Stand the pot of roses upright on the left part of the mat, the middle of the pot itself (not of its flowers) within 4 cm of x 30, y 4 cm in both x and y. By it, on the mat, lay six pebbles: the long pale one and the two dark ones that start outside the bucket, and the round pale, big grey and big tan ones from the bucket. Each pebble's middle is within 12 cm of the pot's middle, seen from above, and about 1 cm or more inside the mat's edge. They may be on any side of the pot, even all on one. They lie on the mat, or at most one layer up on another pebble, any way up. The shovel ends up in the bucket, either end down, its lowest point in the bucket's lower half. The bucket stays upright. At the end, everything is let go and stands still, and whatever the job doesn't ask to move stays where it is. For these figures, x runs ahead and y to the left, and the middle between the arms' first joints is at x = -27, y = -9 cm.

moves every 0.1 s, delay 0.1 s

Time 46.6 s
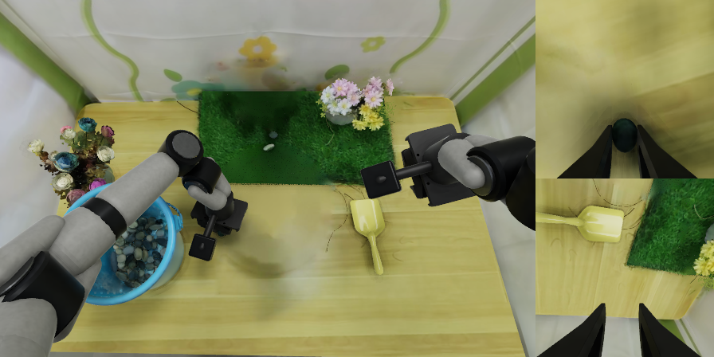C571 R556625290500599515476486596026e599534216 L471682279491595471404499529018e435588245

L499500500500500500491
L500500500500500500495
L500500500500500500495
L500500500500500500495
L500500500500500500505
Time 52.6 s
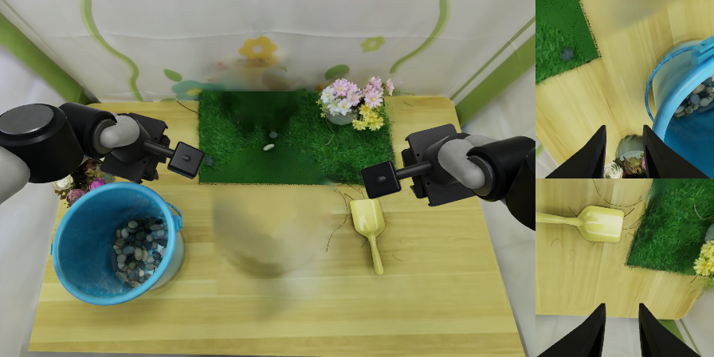C571 R556625290500599515476486596026e599534216 L447634295505600498474499403029e412543222

L478496479500486501500
L479497475500484500500
L483498477500487500500
L479499478500486501500
L479500475500484500500
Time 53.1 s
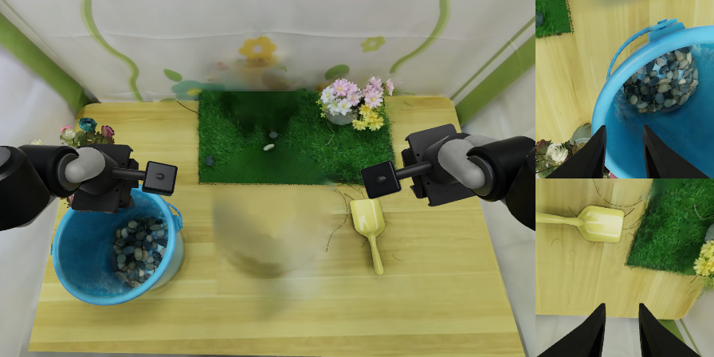C571 R556625290500599515476486596026e599534216 L438633286504600500497500400029e409538211

L483501477500487500500
L480501477500486500500
L483500478500486500500
L482501477500486500500
L488500487500492500500
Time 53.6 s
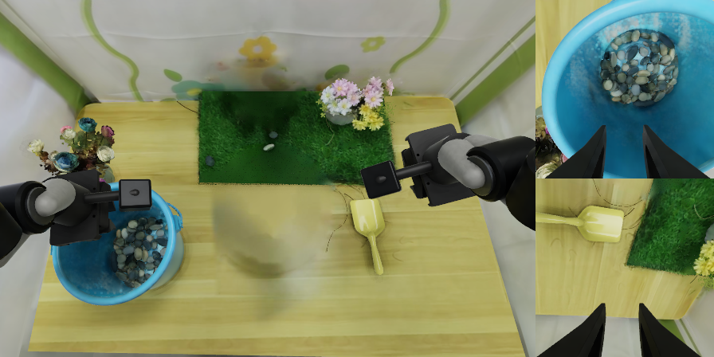C571 R556625290500599515476486596026e599534216 L429634274505600501520500402029e408535203

L492499489500494500500
L493499489500493500500
L491499487499492500500
L492498490500494500500
L495498492500495499500
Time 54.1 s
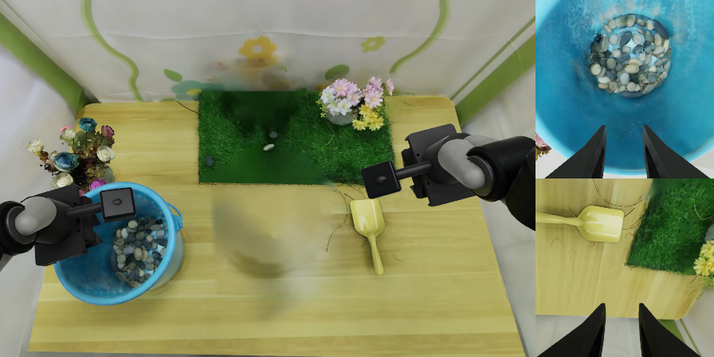C571 R556625290500599515476486596026e599534216 L425634270504600502529500404029e408534198

L495499492500496499500
L495499493500496500500
L495499493499496500500
L497499493499496500500
L497499495500497500500
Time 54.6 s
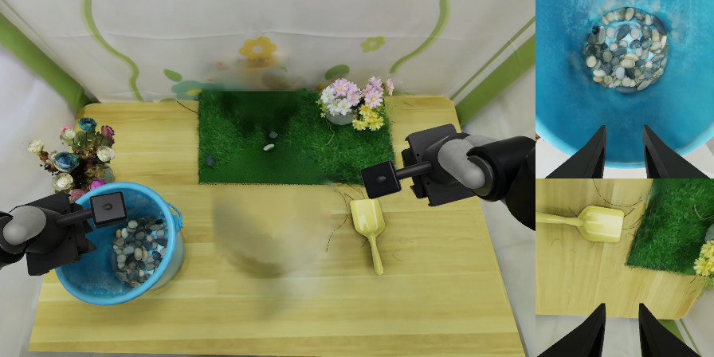C571 R556625290500599515476486596026e599534216 L423634267505600502534500406029e408533196

L499499496
L500499498
hold
hold
L497514497498498505500
L493529496496497511500
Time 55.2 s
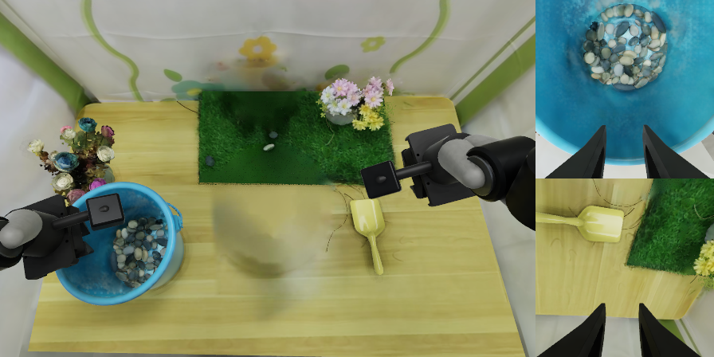C571 R556625290500599515476486596026e599534216 L421634266502600503537502407029e408534197

L497532495495499510500
L497533495495499510500
L492534496496498513500
L495532496496499511500
L501533495496500507500
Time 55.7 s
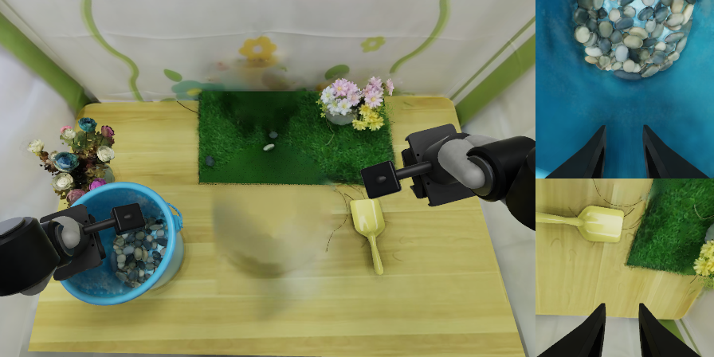C571 R556625290500599515476486596026e599534216 L419651264481598495540503408029e407543210

L497531498497499506500
L497530498497499505500
L500518499
L501514500
L499514501
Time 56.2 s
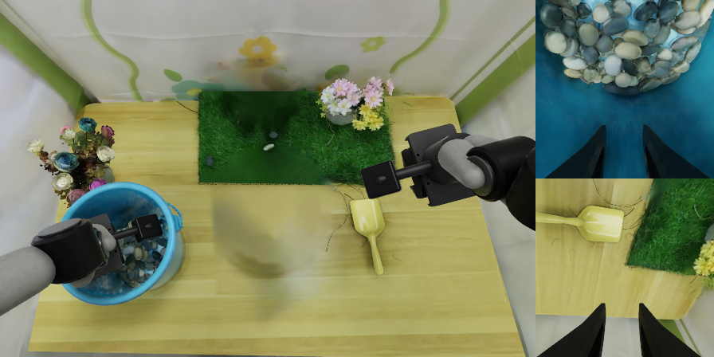C571 R556625290500599515476486596026e599534216 L418661264476597493540504408029e408551217

L500516499
L502514497
L502511499
L500509501
L501509501
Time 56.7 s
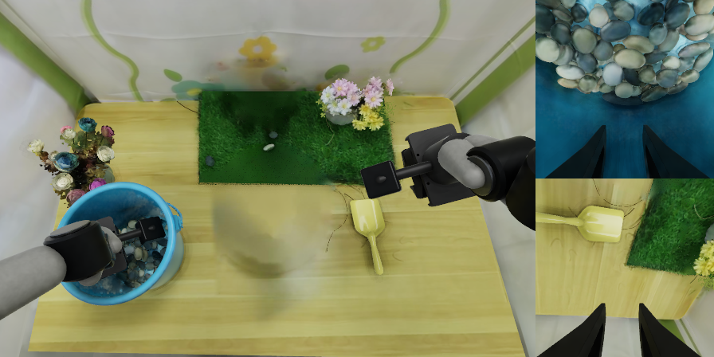C571 R556625290500599515476486596026e599534216 L417666264475596493540504409029e408554219

L501509500
L501509500
L501507500
L501504500
L501502500
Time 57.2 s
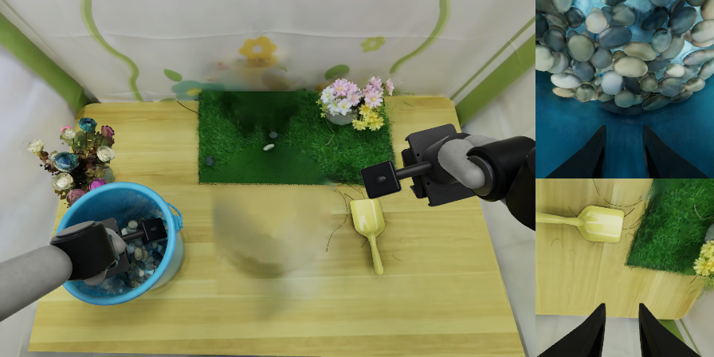C571 R556625290500599515476486596026e599534216 L417669264475597493540503409029e408557220

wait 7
L500506500
L500511500
L501513499
L501508498
L500506500
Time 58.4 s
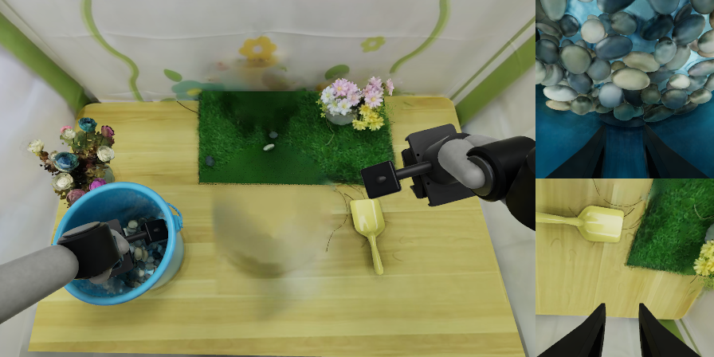C571 R556625290500599515476486596026e599534216 L417673264475597492541503409029e409559221

L500506501
L500507500
L501507499
L500507500
L500506500
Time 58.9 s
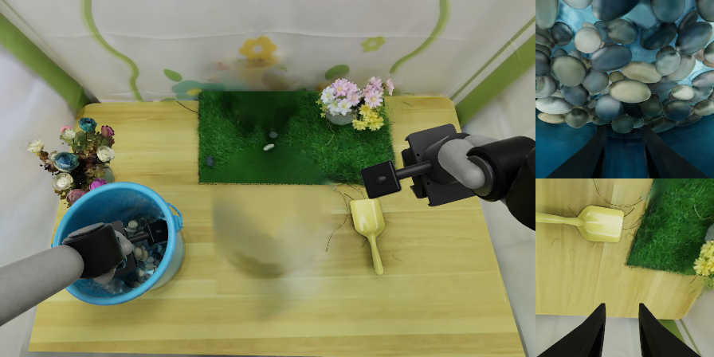C571 R556625290500599515476486596026e599534216 L417676264475597492541503409029e409561222

L500503500500501500495
L500500500500500500495
L499500500500500500490
L499499500500500500490
L499499500500500500490
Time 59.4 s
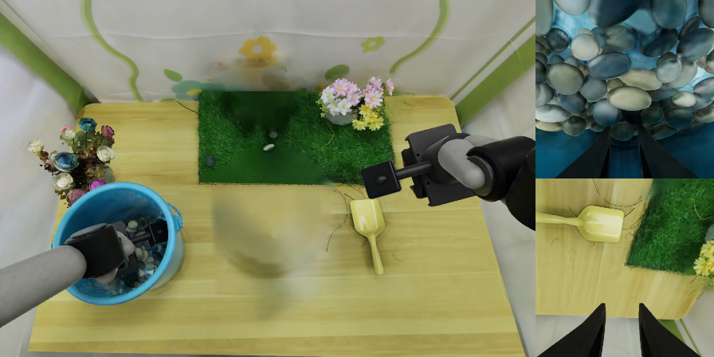C571 R556625290500599515476486596026e599534216 L418677264476597492541503409017e409562222

L499500500500500500492
L500500500500500500495
L500500500500500500495
L500500500500500500505
hold
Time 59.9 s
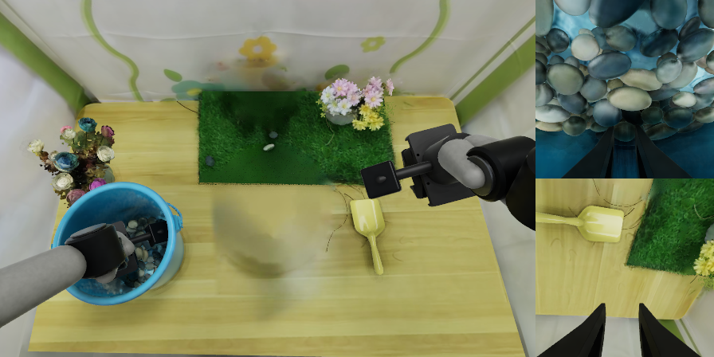C571 R556625290500599515476486596026e599534216 L418677264476597492541503409016e409561222

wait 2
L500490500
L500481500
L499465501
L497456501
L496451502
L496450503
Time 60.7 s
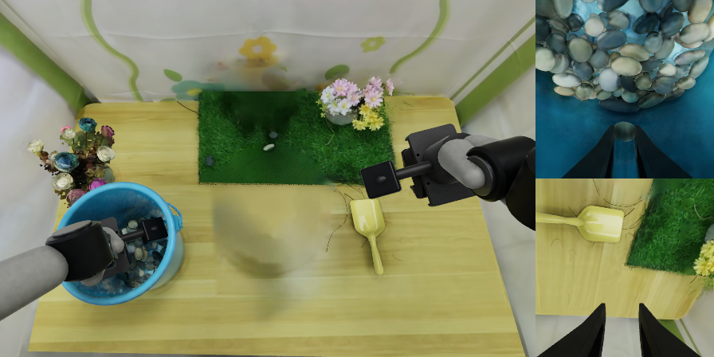C571 R556625290500599515476486596026e599534216 L418662264477597492540502409016e408552218

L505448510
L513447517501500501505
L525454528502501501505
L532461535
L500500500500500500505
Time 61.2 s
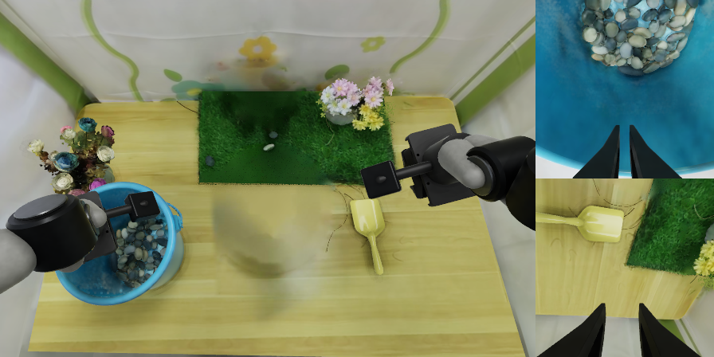C571 R556625290500599515476486596026e599534216 L426639272475597493541504409005e409542215

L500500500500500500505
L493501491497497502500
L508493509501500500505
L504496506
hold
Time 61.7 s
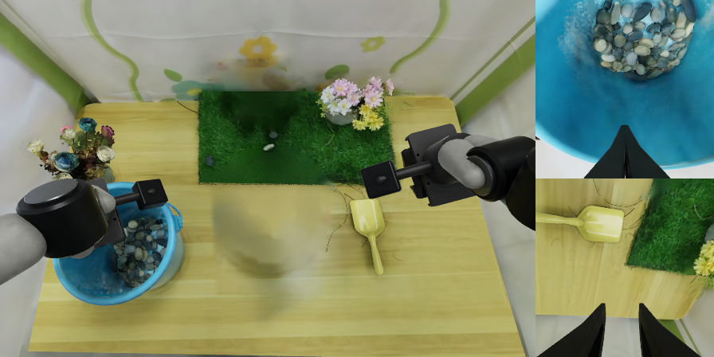C571 R556625290500599515476486596026e599534216 L426639273475597493541504409000e410542217

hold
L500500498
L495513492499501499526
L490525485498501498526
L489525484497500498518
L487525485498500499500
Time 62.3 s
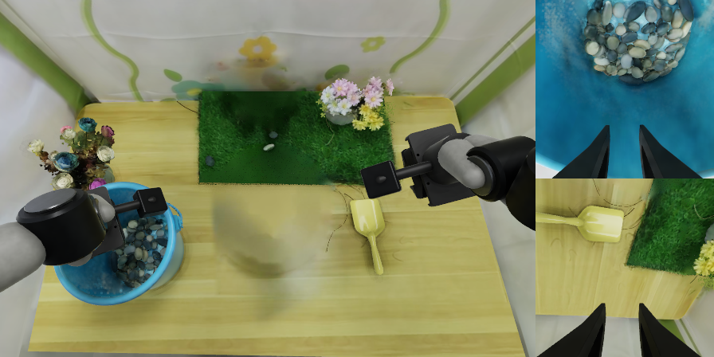C571 R556625290500599515476486596026e599534216 L424646268477597490541500409025e409544216

L487526487499501499500
L488522488
L491524491
L495525498500501499500
L497526498
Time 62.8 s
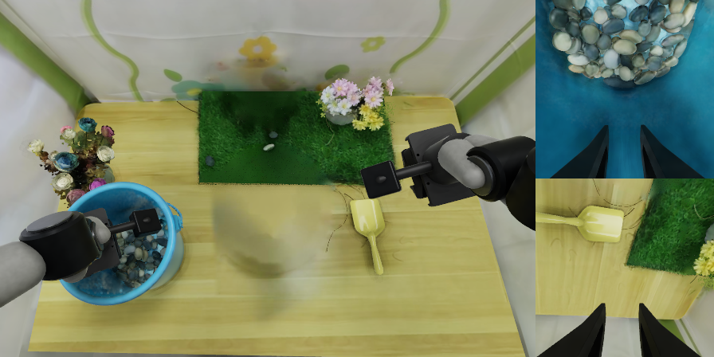C571 R556625290500599515476486596026e599534216 L419657264479597489540499408025e408548216

L500515499
L501511502
L501512504
L501514503
L501512501
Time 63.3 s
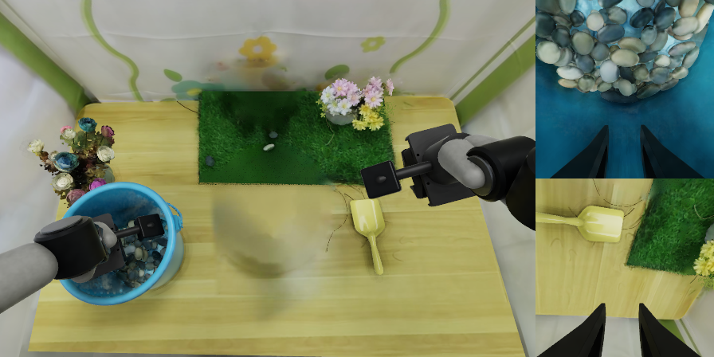C571 R556625290500599515476486596026e599534216 L419664263479597489539498408025e408552218

L501509502
L500507503
L501508502
L501508503
L501507503
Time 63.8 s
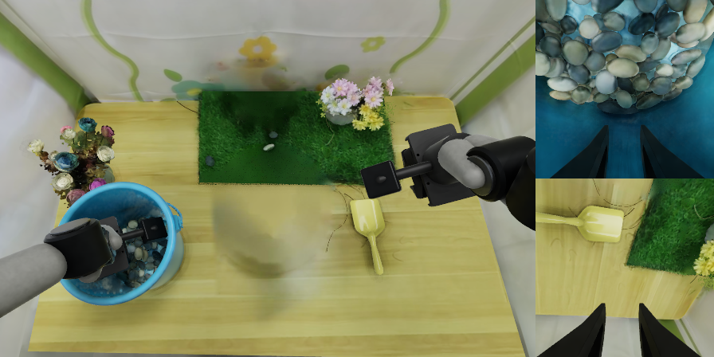C571 R556625290500599515476486596026e599534216 L419668263479597489539498408025e408555219

L501504502
L500502502
L500501503
L500501503
L500500503
L501500503
L500500502
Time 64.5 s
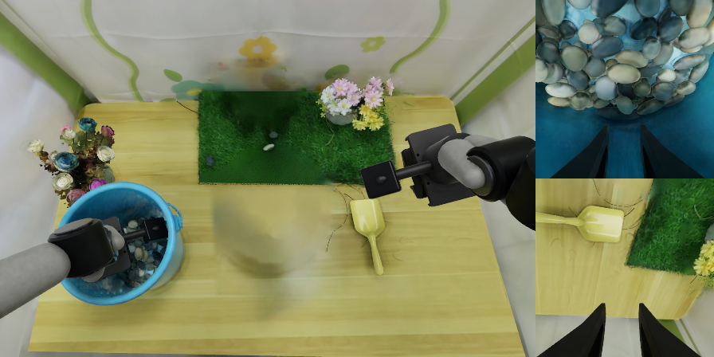C571 R556625290500599515476486596026e599534216 L419669264479597489539498408025e408556220

hold
hold
hold
L499507498499499500500
L497512496
L498513494498498500500
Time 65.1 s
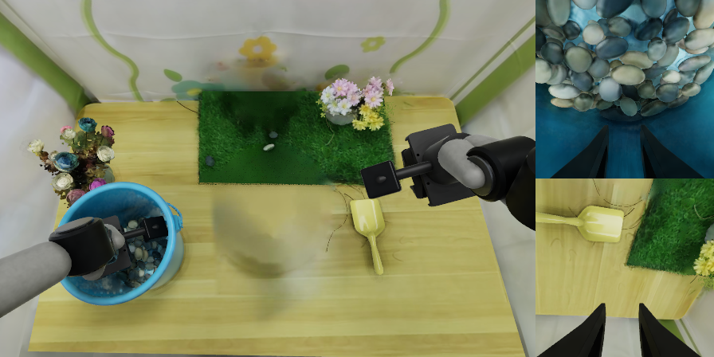C571 R556625290500599515476486596026e599534216 L418672263479597489540498408025e408558220

L500508495
L501506499
L500506500
L499507498
L500507498
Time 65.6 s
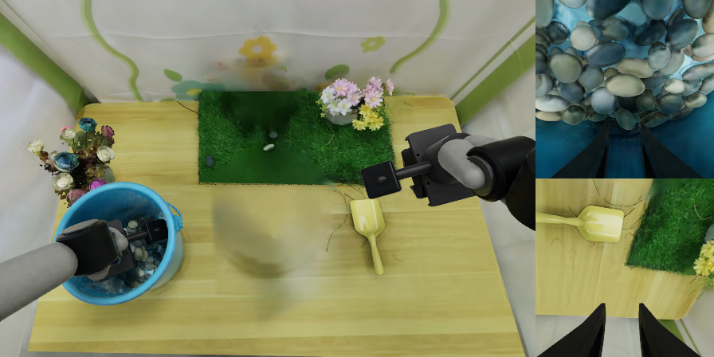C571 R556625290500599515476486596026e599534216 L418675263479597488541497409025e409560221

L501507500
L501507500
L501504499500500500495
L500501499500500500495
L500500500500500500490
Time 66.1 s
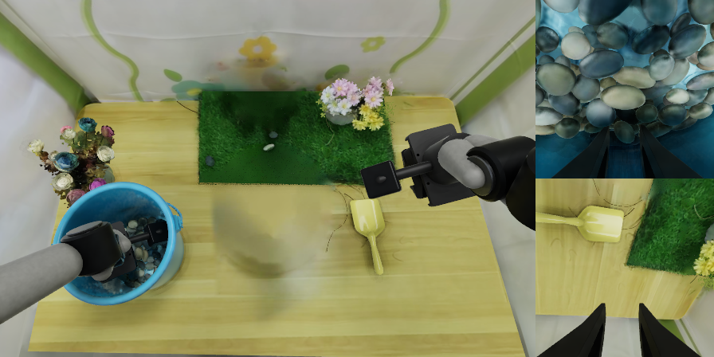C571 R556625290500599515476486596026e599534216 L418677263479597488541497409020e409562222

L500500500500500500490
L500500500500500500491
L500500500500500500493
L500500500500500500495
L500500500500500500495
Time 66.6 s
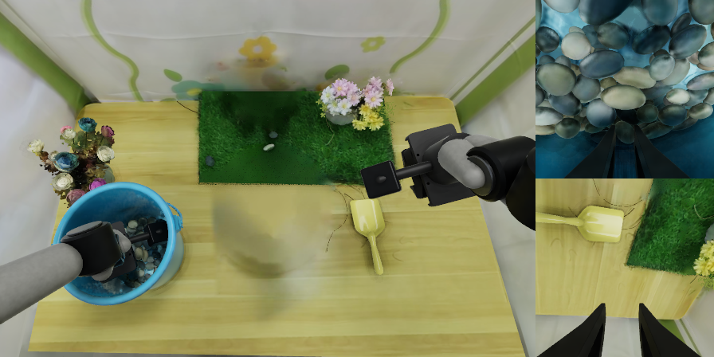C571 R556625290500599515476486596026e599534216 L418677263479597488541497409014e409562222

L500500500500500500505
hold
hold
hold
L500490499
L500481499
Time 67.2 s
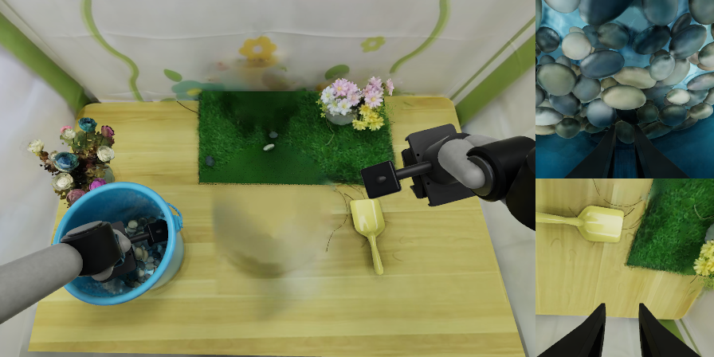C571 R556625290500599515476486596026e599534216 L418677263479597488541497409014e409560221

L499465501
L497456501
L497450501
L497449501
L505449510
